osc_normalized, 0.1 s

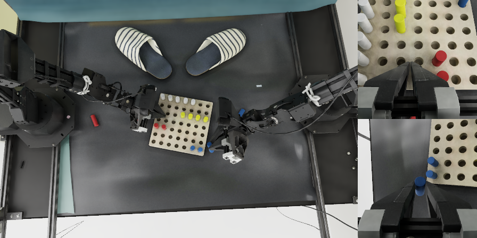R -132 -78 106, -23 68 -70, 90 -12 -42, 12. L -15 72 29, -18 -72 -66, -97 24 1, 0. Camera -219 23 875, 22 -1 -98, -5 -100 0

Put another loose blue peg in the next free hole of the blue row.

[0.004, 0.045, -0.003, 0.039, -0.056, -0.004, 1.00, 0.003, 0.001, -0.001, 0.000, 0.000, 0.000, 1.00]
